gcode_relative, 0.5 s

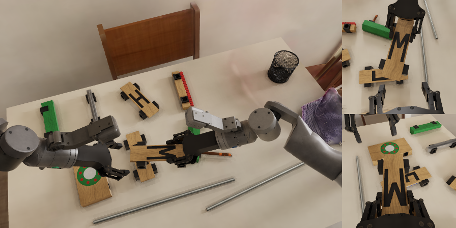R 398 -79 142, 26 83 -50, 95 -30 -1, 46. L 405 54 181, 0 -67 -74, -100 -1 0, 69. Camera 121 20 811, 50 -18 -85, -33 -94 0

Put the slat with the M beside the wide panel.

T1 G91 G1 X2.2 Y15.2 Z4.1 A0.0 B-0.2 C5.6 S0.0
T2 G91 G1 X0.8 Y-8.1 Z5.5 A0.4 B0.0 C-0.4 S69.8
